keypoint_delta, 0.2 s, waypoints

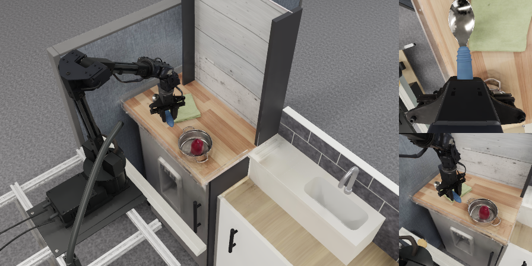R -86 850 843, 0 100 -1, 93 0 37, 24. Camera 929, 0 74 68, 100 0 0

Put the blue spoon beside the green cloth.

R486513503524500509479499494
